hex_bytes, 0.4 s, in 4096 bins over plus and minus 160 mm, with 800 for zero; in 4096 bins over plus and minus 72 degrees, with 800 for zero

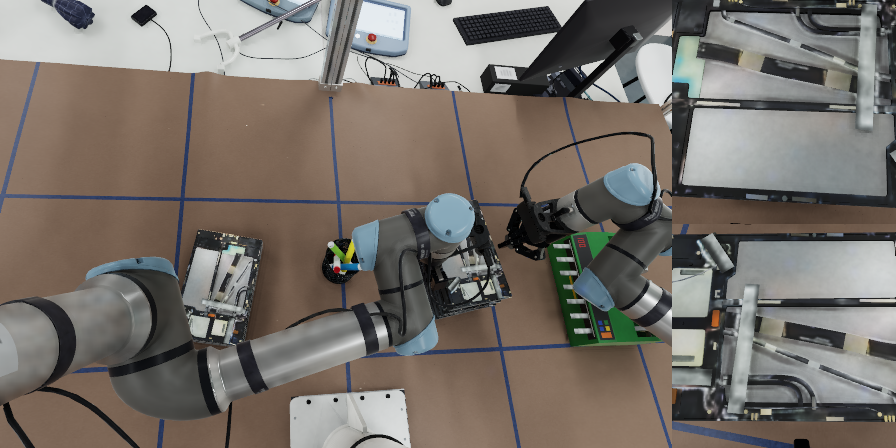R 545 832 310, -25 97 -6, -23 0 97, 0. L 350 848 266, 24 97 6, 23 0 -97, 88. Camera 980, 16 92 37, 99 -17 0

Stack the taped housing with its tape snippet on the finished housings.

8337FA82C800800800FF083980782C800800800000
